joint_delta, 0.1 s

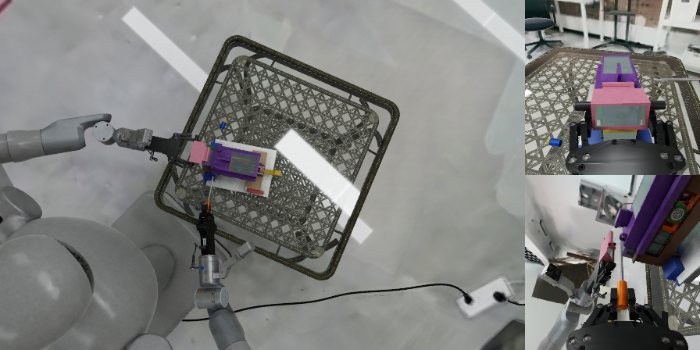R joints 48 65 -113 -120 125 -33 26, 320 -48 147, 64 76 -9, 17 -26 -95, 12. L joints -3 57 38 -104 -44 -11 -24, 408 104 144, 56 -82 -13, -83 -56 0, 64. Camera 414 -191 1491, 7 7 -99, 71 -70 0

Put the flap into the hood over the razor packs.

R500500500500500500500488 L501485505510510483501459
